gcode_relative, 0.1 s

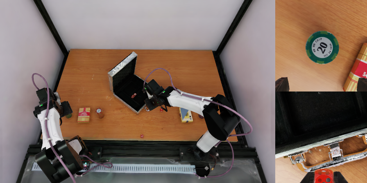R 272 -59 80, 35 22 -91, 54 -84 0, 14. L 194 419 117, 36 19 -91, 48 -88 1, 58. Camera -175 4 934, 52 1 -85, 1 -100 -1

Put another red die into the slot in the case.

T1 G91 G1 X12.1 Y9.3 Z0.5 A0.1 B-0.1 C1.5 S0.0
T2 G91 G1 X0.0 Y0.0 Z0.0 A0.0 B0.0 C0.0 S58.7
